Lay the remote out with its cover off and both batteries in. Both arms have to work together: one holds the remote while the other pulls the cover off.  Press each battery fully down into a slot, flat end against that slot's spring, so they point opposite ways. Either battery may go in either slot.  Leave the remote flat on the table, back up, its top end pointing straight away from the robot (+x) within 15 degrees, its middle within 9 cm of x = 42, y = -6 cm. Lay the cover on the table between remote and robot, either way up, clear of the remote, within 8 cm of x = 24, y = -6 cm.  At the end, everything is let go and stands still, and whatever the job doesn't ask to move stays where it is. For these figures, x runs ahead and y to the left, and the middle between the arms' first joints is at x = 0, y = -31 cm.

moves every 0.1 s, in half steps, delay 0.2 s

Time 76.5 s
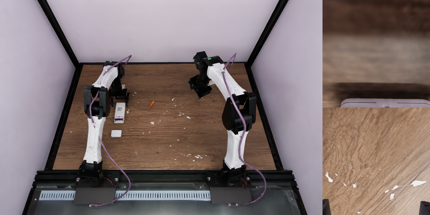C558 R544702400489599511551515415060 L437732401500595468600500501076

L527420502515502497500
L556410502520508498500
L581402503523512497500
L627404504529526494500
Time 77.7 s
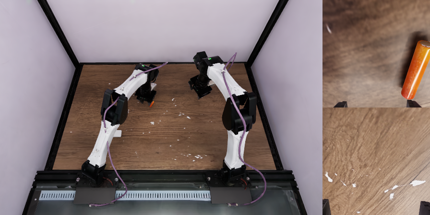C558 R544702400489599511551515415060 L480728402497600495592501461034

L530444508515512490500
L521444503511508493500
L519444499509506492500
L518444497508506493500
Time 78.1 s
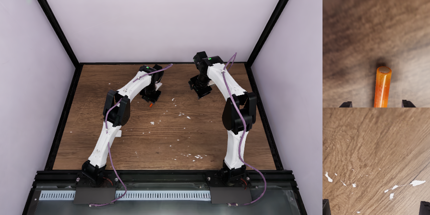C558 R544702400489599511551515415060 L483728404499600500590501457030

L518444497508506493500
L515446497507504492500
L514450496507504492500
L511462497506502494500
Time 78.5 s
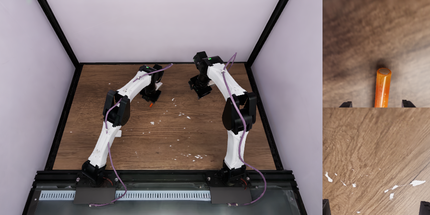C558 R544702400489599511551515415060 L484725405500600503590501456030

L508482498
L503502495
L499514497
L499516497
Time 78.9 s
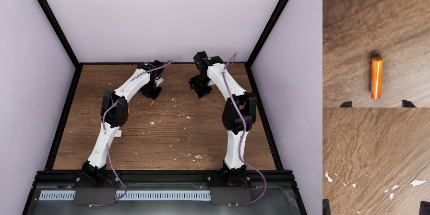C558 R544702400489599511551515415060 L485719405502600506589501455030

L499516497
L498516499
L498516499
L498514499
L498514499
L498514499
L500514500
L500524500497502501500
L501534503
L500544504497504501500
L501548505499506502500
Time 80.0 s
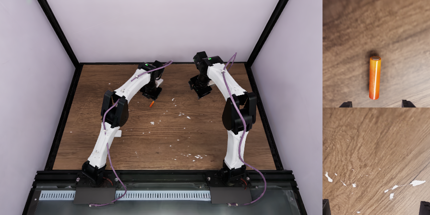C558 R544702400489599511551515415060 L485721404502600505589501454030

L501548505500508500500
L501540505500506500500
L500532507
L504526509
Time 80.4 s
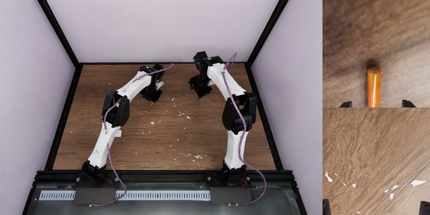C558 R544702400489599511551515415060 L485728404501600503588500453030

L502526504
L501528503
L502526501
L501522503
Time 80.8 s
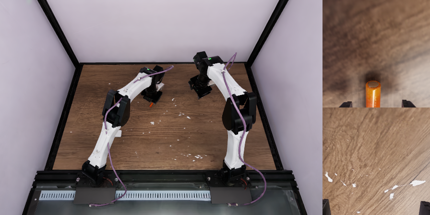C558 R544702400489599511551515415060 L485731405502600504588500452030

L502522501
L500518500
L500514500
L499510502
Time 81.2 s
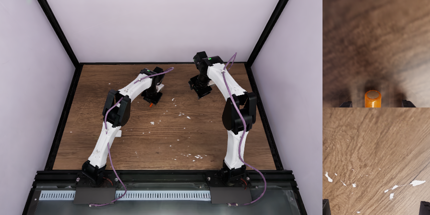C558 R544702400489599511551515415060 L485733405502600504588500452030

L498508499
L498508499
L499508497
L499508497
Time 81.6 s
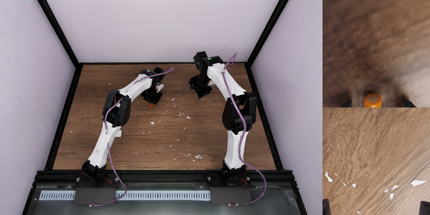C558 R544702400489599511551515415060 L486733406502600505588500452030

L498508499
L498508499
L498508499
L499508497
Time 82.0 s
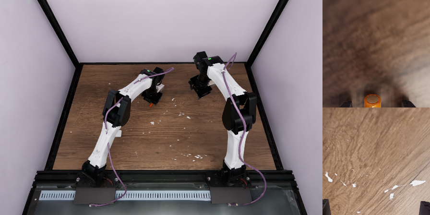C558 R544702400489599511551515415060 L486733406502600505587500452030

L499508497
L499508497
L498506499
L498502499
L498500499
L498498499
L498498499500502500470
L500498500500502500470
L498498499499502502484
L499498497499500502492
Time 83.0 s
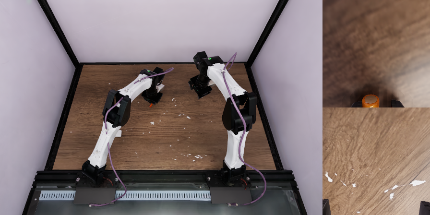C558 R544702400489599511551515415060 L486733406502600505587500451009

L499498497499500502492
L498498499499500502492
L498490499
L497482498
L490466494502486501492
L482450492503474502492
L460436481509442501492
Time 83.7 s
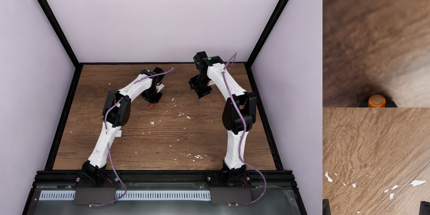C558 R544702400489599511551515415060 L485733405502600504588500452009

L437422469512414500492
L415412460519384499492
L406404476529362498492
L403408488539350497492
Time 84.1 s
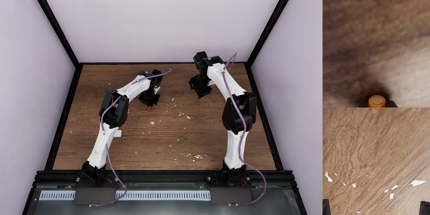C558 R544702400489599511551515415060 L478731396497600500597502477009

L402418490543342497492
L400432486544340495492
L399438483545340494492
L397444482549340491492
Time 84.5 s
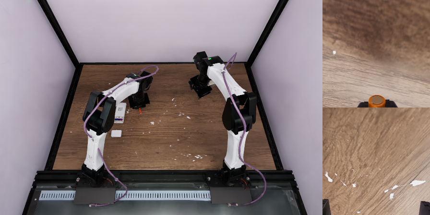C558 R544702400489599511551515415060 L464723389491599507590505543009

L394446483551342492492
L388456477550358494492
L383462474547376495492
L389480473539410497492
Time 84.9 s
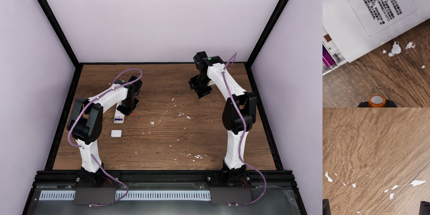C558 R544702400489599511551515415060 L447720381483598514534492594009

L399490479533436498492
L435500497525462501492
L464508507519478504492
L488506516514488504492
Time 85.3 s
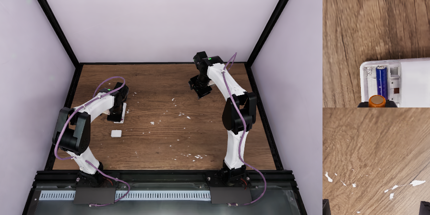C558 R544702400489599511551515415060 L434722374480597516505485599009

L496506514510492506492
L497504512506494506492
L495504509505494507492
L493500508505494507492
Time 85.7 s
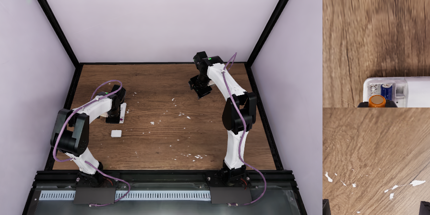C558 R544702400489599511551515415060 L434724375480596517501483598009

L493492508506494506492
L493490508506496506492
L492490507506496506492
L492490507506496506492
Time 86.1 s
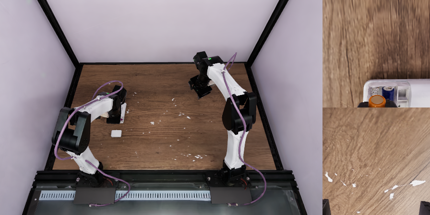C558 R544702400489599511551515415060 L434725375480597516501483599009

L492490507506496506492
L494492506504496505492
L497492505
L500494504
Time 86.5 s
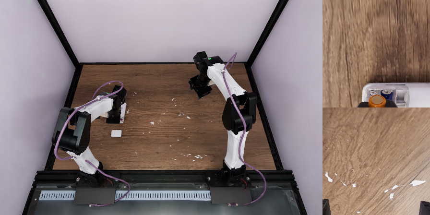C558 R544702400489599511551515415060 L433725375477596517500482598009

L501494505
L502494504
L502494504
L502496504
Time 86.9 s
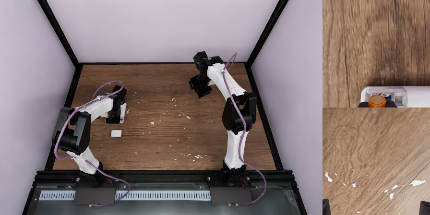C558 R544702400489599511551515415060 L433725376476595518499482598009

L502496504
L502496504
L502496504
hold
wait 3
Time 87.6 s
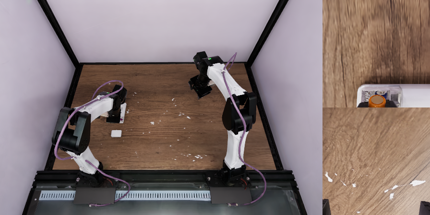C558 R544702400489599511551515415060 L433724376476595518499481598009

L503502499500504500492
L505504503500508500492
L509510505499512502492
L510514506497516501492
L509514505497514501492
L505520503495512501492
L503526499492508502492
L504528498492506502492
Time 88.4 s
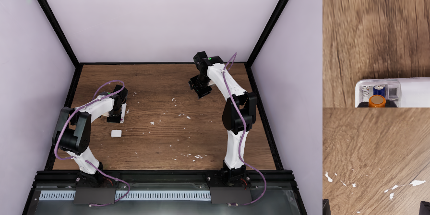C558 R544702400489599511551515415060 L434725377476595519505482598009

L503526499493506500492
L503522499495504501492
L502518501
L502516501
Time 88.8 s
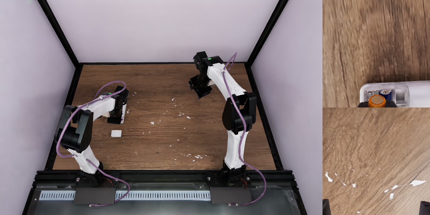C558 R544702400489599511551515415060 L434727376476596516506485599009

L502514501
L503512502
L503512502
L502510501
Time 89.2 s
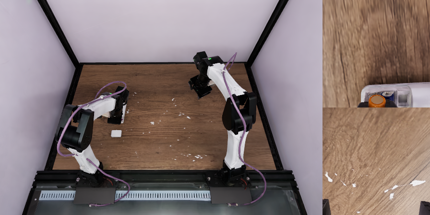C558 R544702400489599511551515415060 L434728376476596516506485599009

L500506500
hold
hold
hold
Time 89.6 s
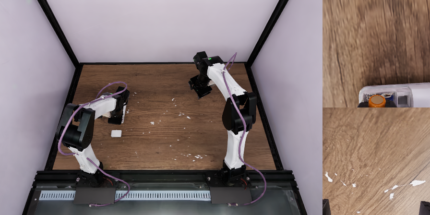C558 R544702400489599511551515415060 L435729376476596516507486599009

L504502498
L506502497
L510502494
L515502495
L510502494
L505502496
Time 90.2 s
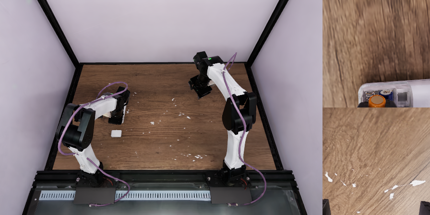C558 R544702400489599511551515415060 L436729376476596516509486599009

L500504496
L500506496
L499506495
L499508495
L499508495
L499508495
L500506493497496501514
L500506493
L500506493
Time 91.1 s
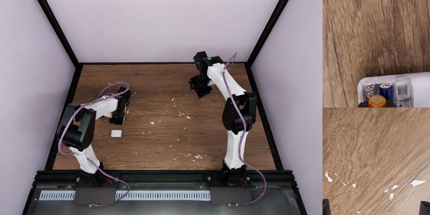C558 R544702400489599511551515415060 L437729376476596516509485599015

L499504495497498501490
L499500495
L499500495498500499500
L495492493500500500507
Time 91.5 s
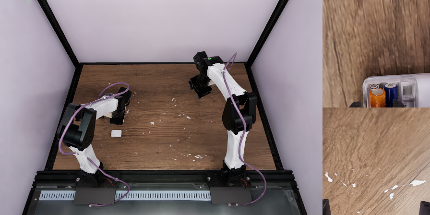C558 R544702400489599511551515415060 L437729377476596517508484598012

L494484494500500500507
L490482494500500500505
L484482495
L483480497
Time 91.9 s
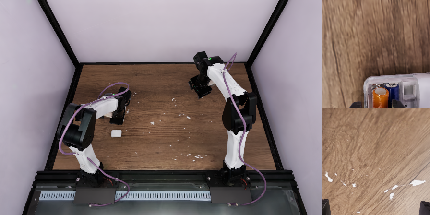C558 R544702400489599511551515415060 L437729376476596517508485599018

L486480496
L486480496
L489480498
L490480497
L492480498
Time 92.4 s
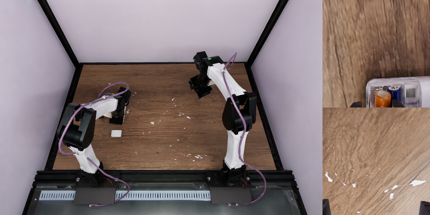C558 R544702400489599511551515415060 L436729376476596516507485599018

L492480498
L492482498
L496488500
hold
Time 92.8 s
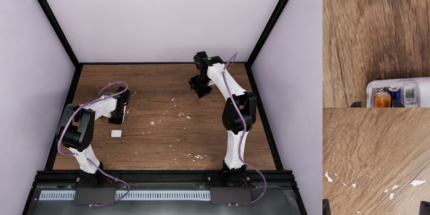C558 R544702400489599511551515415060 L435727376476595517508484598018

hold
L501504498
L501504498
hold
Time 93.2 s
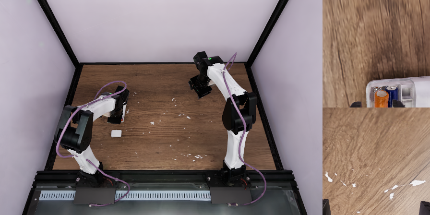C558 R544702400489599511551515415060 L435726376476595517508484598018

hold
hold
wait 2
L501502505500500500489
L500504507500500500489
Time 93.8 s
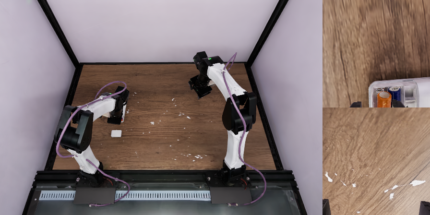C558 R544702400489599511551515415060 L435727376476596517508485598018

L501506510500500500494
L500506512
L500506512
L500506512
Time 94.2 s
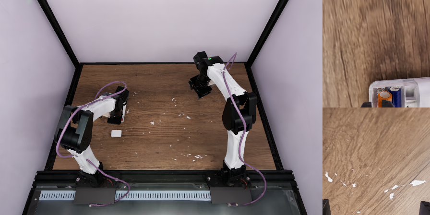C558 R544702400489599511551515415060 L435727376476596517508485598005

L500510512
L503514511
L502518508
L501520505
L501518503
L498522499
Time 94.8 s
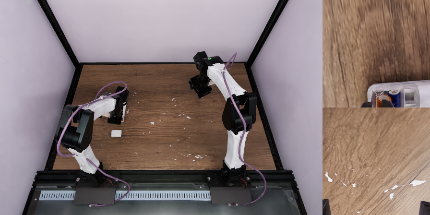C558 R544702400489599511551515415060 L435728376476596517508485598005

L498524496
L499524495
L497528494
L496530491
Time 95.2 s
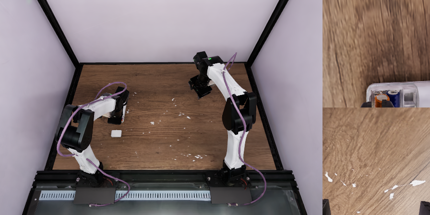C558 R544702400489599511551515415060 L435728376476595518508484598005

L498528492
L498528492
L498528492
L498528492
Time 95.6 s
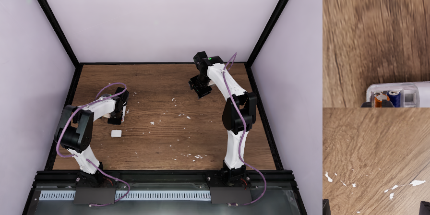C558 R544702400489599511551515415060 L435729376476595519508483598005

L498528492
L498528492
L498528492
L498528492
L498528492
L498528492
L498528492
L498528492
L498528492
L497532489
L496536486
L494542483
L493548480
L493546480494500503500
L495542481492500502500
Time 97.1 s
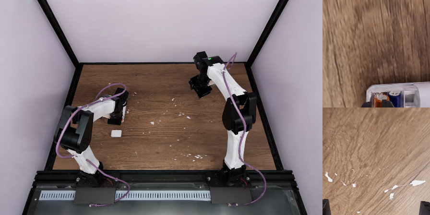C558 R544702400489599511551515415060 L434730376477595520508481598005

L495542481491500504500
L495542481491500504500
L497538482491500504500
L496532484489500503500
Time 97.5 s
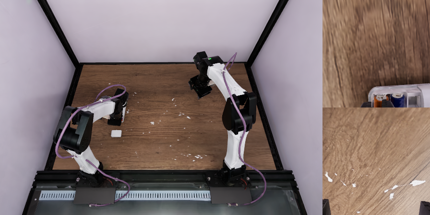C558 R544702400489599511551515415060 L434730376477595522508480598005

L498524487489500503500
L501516494489500503500
L501516494489500503500
L501516494489500503500
L500516493492500502500
L501516494492500502500
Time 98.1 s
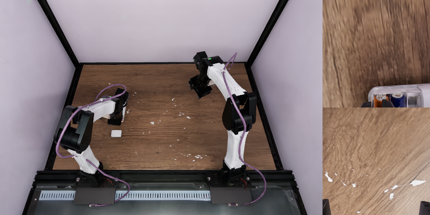C558 R544702400489599511551515415060 L434729376476595521508481598005

L501516494493500500500
L501516494493500500500
L501516494493500500500
L501516494493500500500
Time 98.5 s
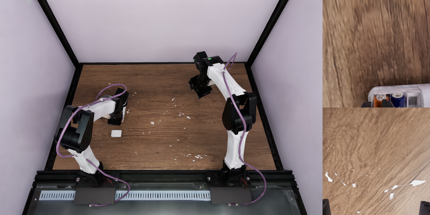C558 R544702400489599511551515415060 L434729376476595520508481598005

L500516493493500500500
L500516493495500501500
L501516494495500501500
L501516494495500501500
L500516493495500501500
L500500496495500501500
L499484497495500501500
L499476497
L500470500
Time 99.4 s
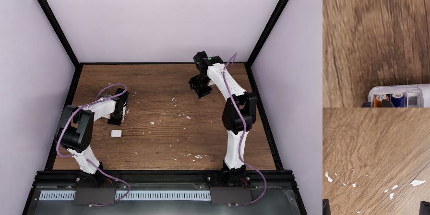C558 R544702400489599511551515415060 L434729376476595519508483598005

L501452505
L501434510
L502408517
L500388521
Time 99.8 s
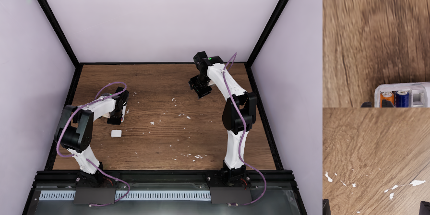C558 R544702400489599511551515415060 L434726376475595516508486599005

L499384518
L497388512
L495412501500500500540
L493432496497500501540
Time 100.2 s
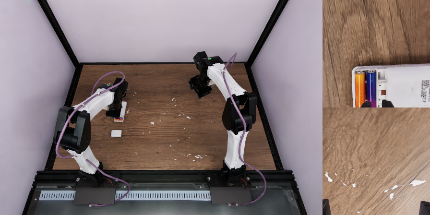C558 R544702400489599511551515415060 L435713381476595518508483598005

L494452494498500499540
L496466495500502500526
L498474496503502499520
L500478500504502500508
